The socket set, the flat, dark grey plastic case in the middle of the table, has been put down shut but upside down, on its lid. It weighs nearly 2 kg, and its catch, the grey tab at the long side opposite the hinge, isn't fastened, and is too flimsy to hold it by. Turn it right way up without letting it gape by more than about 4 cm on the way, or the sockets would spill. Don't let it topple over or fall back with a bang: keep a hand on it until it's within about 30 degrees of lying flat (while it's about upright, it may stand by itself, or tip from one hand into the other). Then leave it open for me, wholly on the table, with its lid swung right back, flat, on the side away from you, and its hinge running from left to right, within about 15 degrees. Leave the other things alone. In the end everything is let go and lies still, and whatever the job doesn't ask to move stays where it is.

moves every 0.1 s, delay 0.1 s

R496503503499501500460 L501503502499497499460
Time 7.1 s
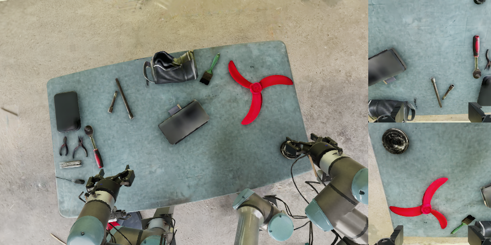C582 R605703264494589546401500487087 L438704237494589545401501485088

R492506506498503501460 L502506504499495498460
R488509509497504501460 L504509506498492497460
R485511511496505501490 L505511508498491496490
R484512512495505501460 L505512509497490495460
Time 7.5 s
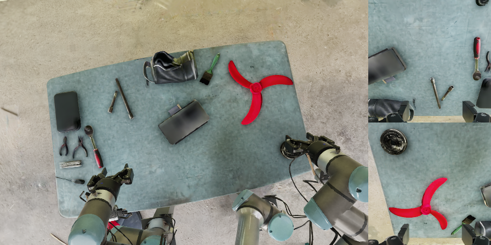C582 R604704265494589545401499489067 L438705237494589544402502481068

R485511511496504501460 L505511508498491496460
R485511511496504501460 L505511508498491496460
R485511512496505501460 L505512508498491496460
R484511512496505502463 L505512509498490496461
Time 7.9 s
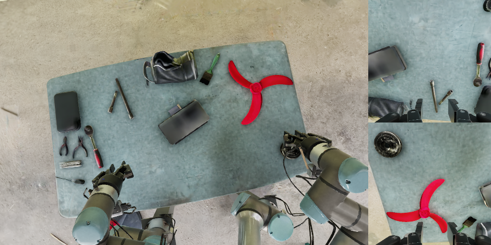C582 R600708268495591541400498493023 L440708239494591542404506473025

R484512513496505502477 L505513509497489495475
R483512513496505502490 L505513510497489495489
R485510511496505501493 L505511508498491496493
R485510512496505501500 L505511508498491496500
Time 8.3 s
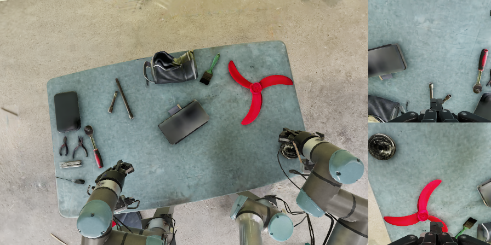C582 R596711271495592538400496497000 L441711241493592539407509464000

R485510512496505501500 L506511508498491496500
R484511512496505501500 L506512509498490496500
R483511513496505501500 L506512509497489495500
R483512513495505501500 L506513510497489495500
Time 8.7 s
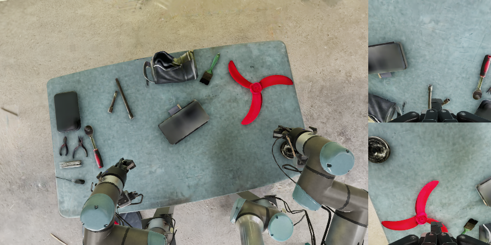C582 R592713273496593535400495502000 L442713243493593537411511457000

R485510511496504501500 L505511508498491496500
R485510512496505501500 L505511509498491496500
R485510512496505501500 L505510509498491496500
R484511512496505501500 L506511509498490495500
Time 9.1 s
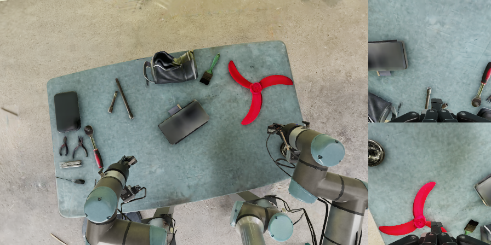C582 R589716276496595532400494506000 L443716245494594535415513449000

R483512513496505502500 L506512509498489495500
R483512513496505502500 L506512509498489495500
R485510511496505501500 L505511508498491496500
R485510511496505501500 L505511508498491496500
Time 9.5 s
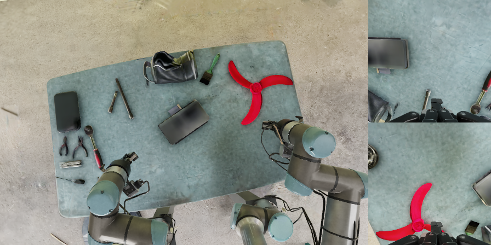C582 R585719278496596529401493510000 L444718247494594533420515443000

R485510512496505501500 L505512508497491496500
R484511512496505501500 L506512509497490495500
R483512513496505502500 L506512509497489495500
R483512513496505502500 L506512510498489495500
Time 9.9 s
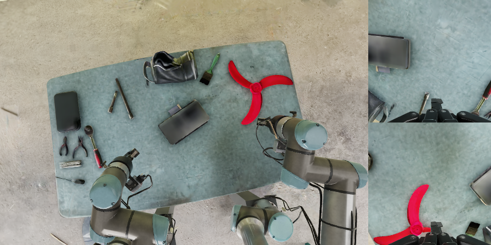C582 R581722281496597525401492515000 L445722249495595529425516435000

R485510512496504501500 L505509509498490496500
R485510512496504501500 L505510509498491496500
R485510512496505501500 L505510508498490496500
R484511512496505501500 L505510509498490495500
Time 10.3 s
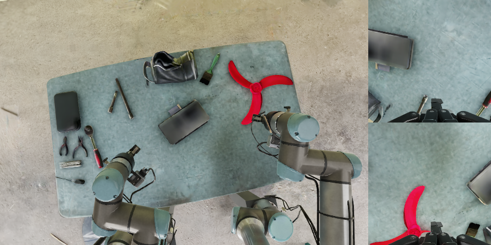C582 R577724284496597522402492519000 L447725251496596527432517429000

R483512512495505501500 L505511509498489495500
R482513512495505502500 L505511510498489495500
R485511511496505501500 L504510509498491496500
R485511511496505501500 L504510509498491496500
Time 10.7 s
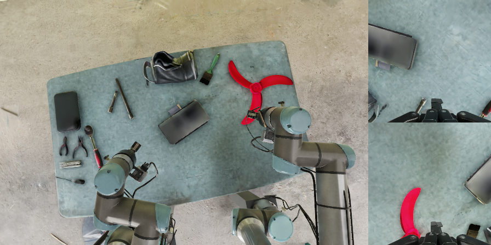C582 R574727287496598519403491523000 L448727252497597525438518424000

R484511511496505501500 L505510509498490496500
R484511512496505501500 L505510509498490495500
R483512512496505502500 L505510509498489495500
R482512513495505502500 L505511510498489495500
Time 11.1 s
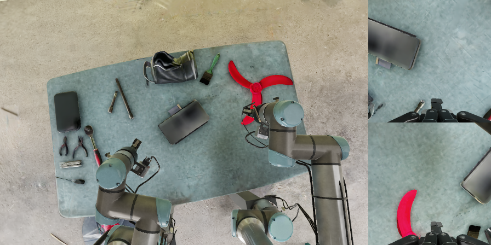C582 R570730290496599516404491528000 L449730254499597523446519418000

R485511511496504502500 L505509509498491496500
R484511511496505502500 L505510509498491496500
R484511511496505501500 L505510509498490496500
R483511512496505501500 L505510509498490495500
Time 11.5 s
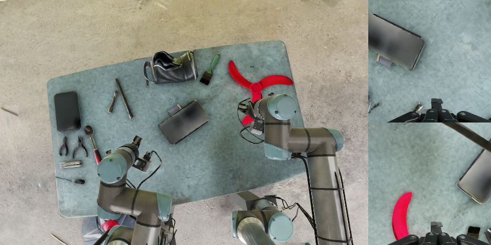C582 R566732293495599512406491532000 L450733256501598521453519414000

R483512513495505501500 L505511509498489495500
R482512513495505501500 L505511510498489495500
R485511511496504501500 L504510509498490496500
R484511511496505502500 L505510509498490496500
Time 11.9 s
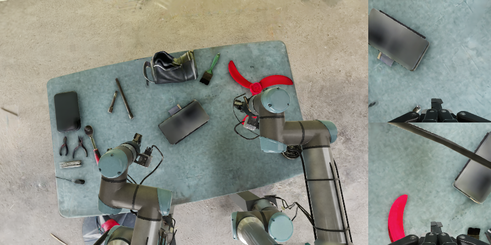C582 R562735296494599509407491536000 L451735258503598519462519409000

R484511511496505502500 L505510509498490496500
R483511512496505502500 L505510509498490496500
R482512512495505502500 L505511510498490495500
R482512513495505501500 L505511510498489495500
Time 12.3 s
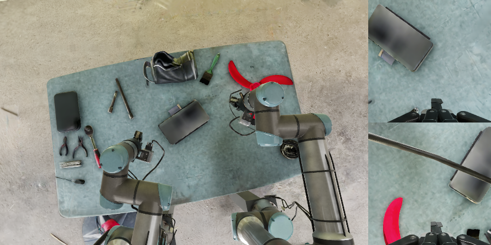C582 R559738298493600506409491541000 L452738260504598518470518406000

R484511511496505501500 L505509509498491496500
R484511511496505501500 L505510509498490496500
R484511511496505501500 L505510509498490496500
R483512512496505502500 L505510509498490495500
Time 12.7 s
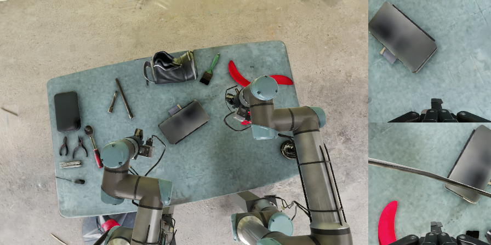C582 R555740301492600503411492545000 L454741262506599516479517404000

R483512512495505502500 L505511510498489495500
R482512513495505502500 L505511510498489495500
R484511511496504501500 L504510509498491496500
R484511511496504501500 L504510509498491496500
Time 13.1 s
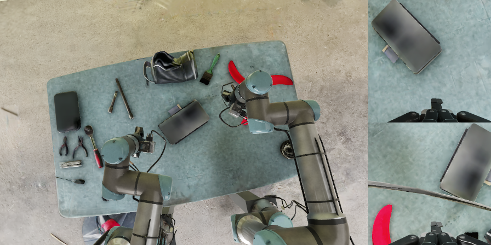C582 R551743304491600499413492549000 L455744264509599515488516402000

R484511511496505501500 L505510509498491496500
R483512512496505501500 L505510509498490495500
R483512512495505502500 L505511510498489495500
R482513513495505502500 L505511510498489495500
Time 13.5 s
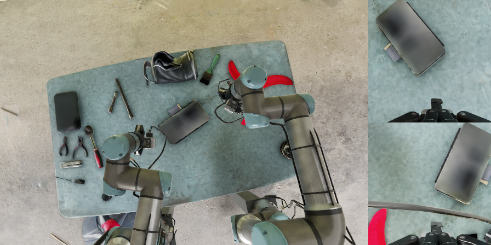C582 R547746307490599496415493552000 L456746266511598514496514401000

R484511511496505502500 L505510509498490496500
R484511511496505501500 L505510509498490496500
R484511511496505501500 L505510509498490496500
R483512512496505501500 L505510510498490495500
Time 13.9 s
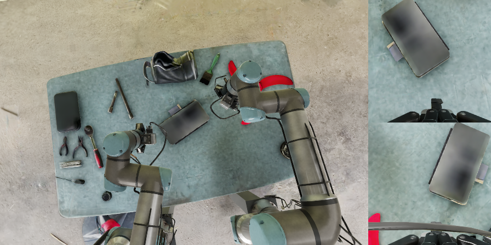C582 R544749309488599493417494556000 L457749268513598513505512401000

R483512512495505502500 L505511510498490495500
R482512512495505502500 L505511510498489495500
R484511511496504502500 L505510509498491496500
R484511511496505501500 L505510509498490496500
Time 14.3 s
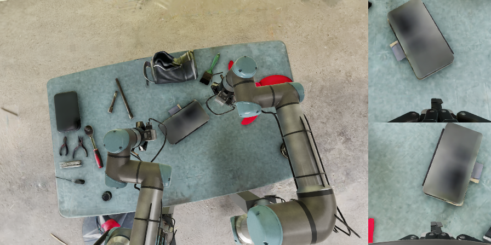C582 R540751312487599490420495560000 L458752270516598512514510401000

R484511511496505501500 L505510509498490496500
R484512511496505501500 L505510509498490496500
R484511511496505501500 L505510509498490496500
R484511511496504501500 L504510509498491496500
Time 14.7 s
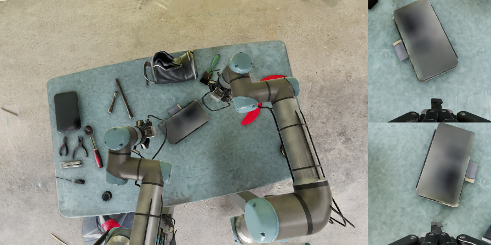C582 R536754315485598487423497563000 L460754272518598512522507403000

R485510510496504501500 L504509508498491496500
R487509509497503501500 L503508507498493496500
R488508508497503501500 L503507507499493497500
R490507507497503501500 L503506507499494497500
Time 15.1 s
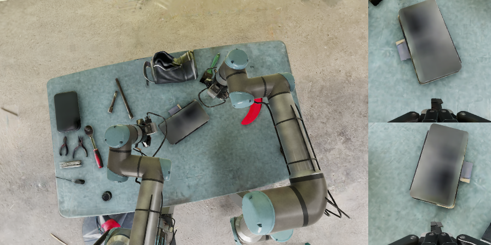C582 R533756317484598485424498565000 L460756273520597511528505404000

R490507506498503501500 L503505506499494497500
R491506506498503501500 L503505505499495498500
R492506505498502501500 L502505505499495498500
R492505505 L502504505499496498500
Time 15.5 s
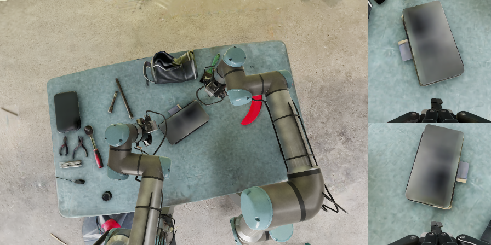C582 R531758319483597484426498568000 L461758275522597511533503406000

R493505505498502501500 L502504504499496498500
R493505504 L502504504499496498500
R494504504 L501503504500497498500
R494504503 L501503504500497499500
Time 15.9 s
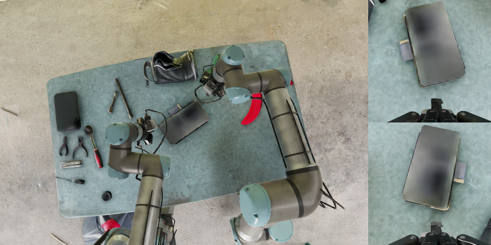C582 R530759320482597483427499569000 L462759275523597511536502407000

R495503503499501500500 L501502504
R495503503 L501502503500498499500
R496503503499501500500 L501503502
R496503502 L501503502499498499500
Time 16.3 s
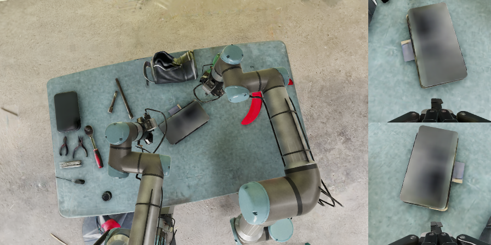C582 R529759320482597482428499569000 L462759276523597511538502408000

R496503502499501501500 L501503502
R496503502 L501503502499498499500
R496503502499501501500 L501502502
R496503502 L501502502500498499500
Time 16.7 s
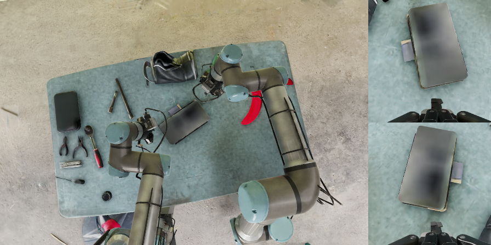C582 R528760321481596482428499570000 L462760276524597511539501408000

R496503503499501500500 L501501503500498499500
R496503503 L501501503500497499500
R496502502499501500500 L501502502
R497502502 L500502502
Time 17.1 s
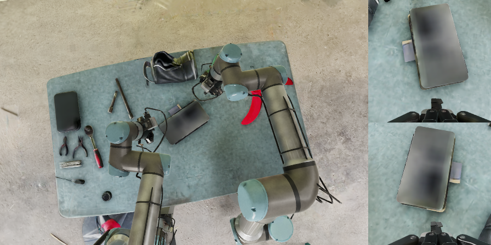C582 R527760322481596481429500570000 L462760277524596511541500409000

R498502501 L500502501
R498501501
hold
hold
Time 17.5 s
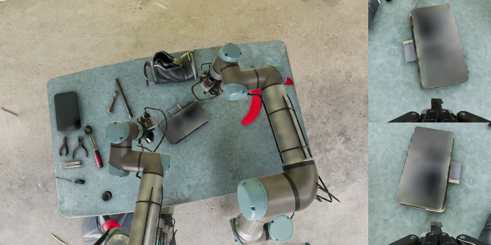C582 R527761322481596481429500571000 L462761277524596511542500409000

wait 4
R500506499 L500505500
R500512499 L500511501
R500518499 L500517501
R499522499 L501521501
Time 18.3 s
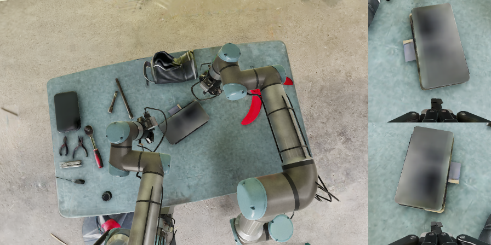C582 R526762322481596481429500571000 L462762277524596511542500409000

R499524499 L501523501
R499525499 L501524500
R499526499 L501524500
R499525499 L501524500
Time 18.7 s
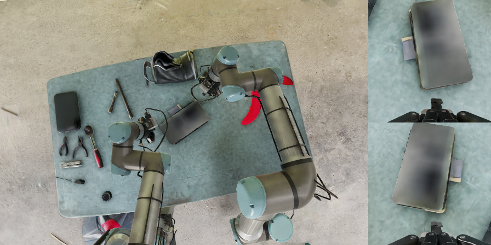C582 R526768322481596481429500571000 L462768277524596511542500409000

R499525499 L501524501
R499525499 L501525501
R499526498 L501525501
R499526498 L501525501
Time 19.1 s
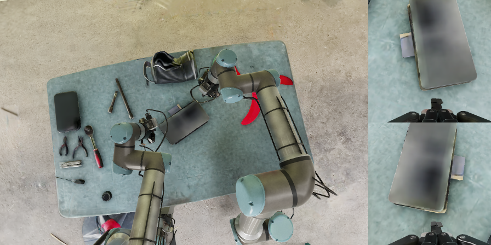C582 R526774322481596481429500571000 L462774277524596511542500409000

R499526498 L501525501
R499526499 L501525500
R499526499 L501525500
R499525499 L501524500
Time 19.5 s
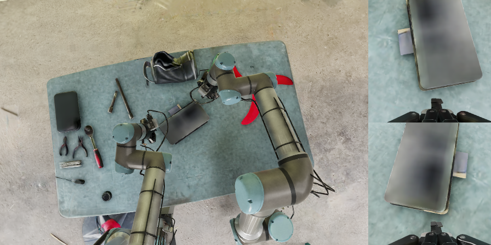C582 R526780321481596481429500571000 L462780278524596511542500409000

R499525499 L501524501
R499525499 L501524501
R499525499 L501524501
R499526499 L502525501
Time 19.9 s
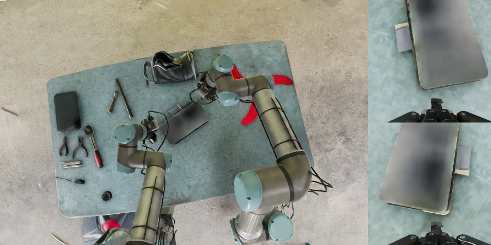C582 R525786321481596481429500571000 L462786278524596511542500409000

R499525499 L502524500
R499524499 L502523500
R499523499 L502523500
R500522499 L502521500
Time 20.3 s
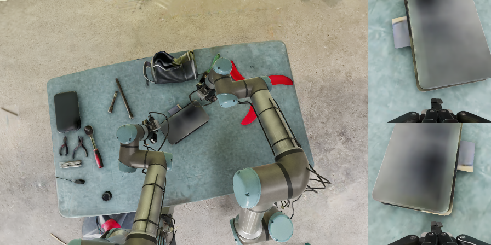C582 R525791321481596481429500571000 L463792278524596511542500409000

R500521499 L501520501
R500519499 L501518501
R500516499 L501515501
R500515499 L501514501
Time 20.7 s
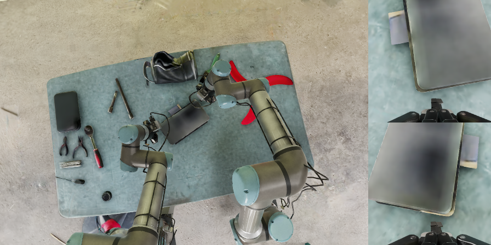C582 R525796321481596481429500571000 L463796278524596511542500409000

R500514499 L502513500
R500513499 L502512500
R499512499 L502511500
R499511499 L502510500
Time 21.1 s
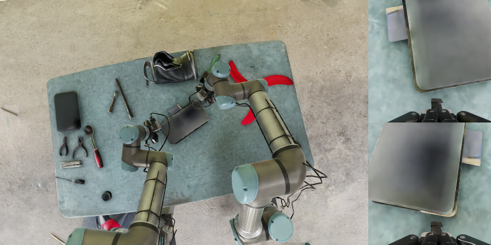C582 R525799321481596481429500571000 L463799278525596511542500409000

R499510499 L501509501
R500509499 L501508501
R499508499 L502507501
R499507498 L502506501
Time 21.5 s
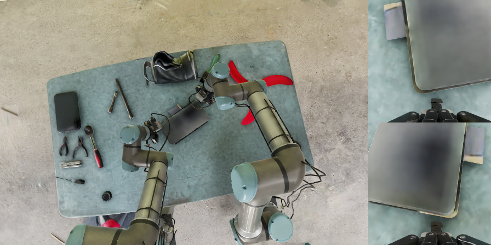C582 R525801321481596481429500571000 L463801278525596511542500409000

R498506498 L503506501
R498505498 L503505502
R498504498 L503503502
R498503497 L504502502
